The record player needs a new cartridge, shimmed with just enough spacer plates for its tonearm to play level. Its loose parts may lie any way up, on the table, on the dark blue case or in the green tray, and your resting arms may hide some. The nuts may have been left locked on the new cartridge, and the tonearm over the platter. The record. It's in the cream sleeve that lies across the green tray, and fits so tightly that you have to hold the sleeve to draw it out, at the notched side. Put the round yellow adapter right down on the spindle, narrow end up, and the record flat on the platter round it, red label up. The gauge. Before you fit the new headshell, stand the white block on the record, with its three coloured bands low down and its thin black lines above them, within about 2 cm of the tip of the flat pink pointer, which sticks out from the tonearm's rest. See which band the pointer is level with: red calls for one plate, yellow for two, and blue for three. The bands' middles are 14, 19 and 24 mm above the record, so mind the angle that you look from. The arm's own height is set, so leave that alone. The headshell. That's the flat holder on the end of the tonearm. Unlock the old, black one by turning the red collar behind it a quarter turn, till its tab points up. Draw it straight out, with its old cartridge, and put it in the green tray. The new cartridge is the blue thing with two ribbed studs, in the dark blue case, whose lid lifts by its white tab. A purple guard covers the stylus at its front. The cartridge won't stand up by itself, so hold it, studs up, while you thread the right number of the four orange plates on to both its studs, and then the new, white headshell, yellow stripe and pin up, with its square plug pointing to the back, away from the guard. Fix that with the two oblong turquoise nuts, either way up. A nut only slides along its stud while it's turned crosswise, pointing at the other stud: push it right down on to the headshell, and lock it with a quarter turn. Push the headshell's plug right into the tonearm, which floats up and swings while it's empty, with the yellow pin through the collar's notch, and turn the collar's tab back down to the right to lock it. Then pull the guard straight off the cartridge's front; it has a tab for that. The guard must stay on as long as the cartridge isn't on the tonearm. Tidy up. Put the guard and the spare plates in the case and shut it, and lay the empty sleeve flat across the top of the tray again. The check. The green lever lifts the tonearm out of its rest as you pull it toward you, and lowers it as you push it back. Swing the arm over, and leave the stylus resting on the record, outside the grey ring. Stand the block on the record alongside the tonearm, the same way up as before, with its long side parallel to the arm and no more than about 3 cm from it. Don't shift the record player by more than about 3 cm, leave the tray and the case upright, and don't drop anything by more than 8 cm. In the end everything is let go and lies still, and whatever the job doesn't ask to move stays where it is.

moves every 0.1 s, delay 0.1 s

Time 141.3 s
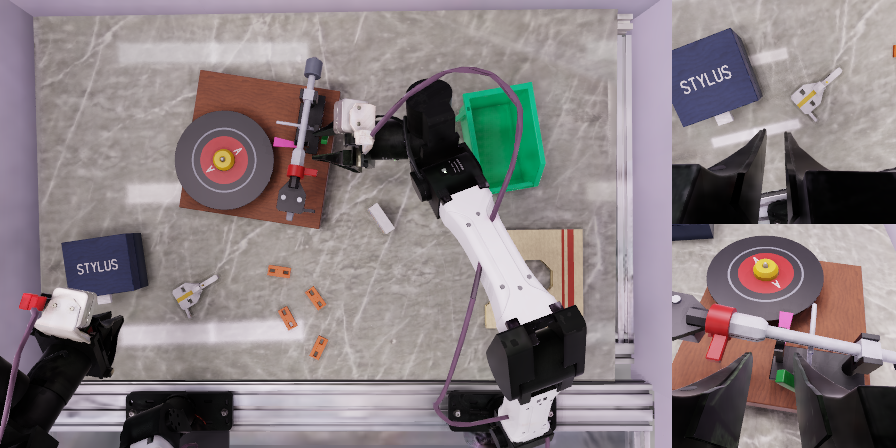C591 R487677281402520502502499600034 L413667215513577562598500480014

R499505500497502499500
R499505500497502498500
R499505500498502498500
R499505500498502498500
R499505500498502498500
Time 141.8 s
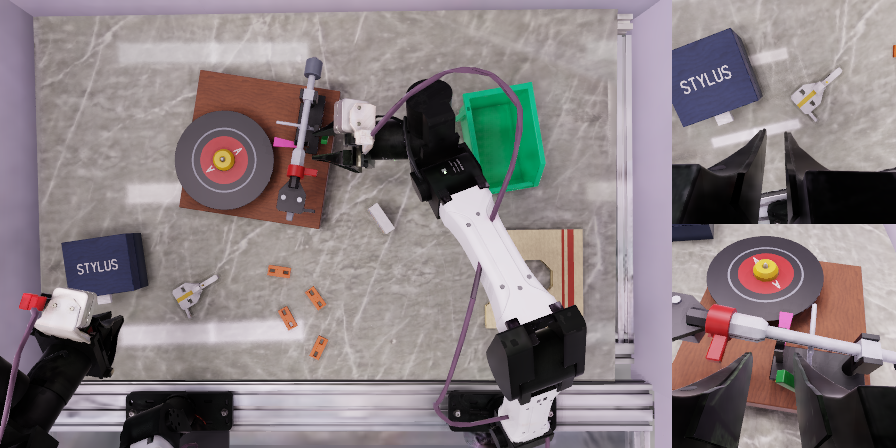C591 R487677281402520502502499600034 L413667215513577562598500480014

R499505500498502499500
R500505500
R500505500
R500505500
R500504500
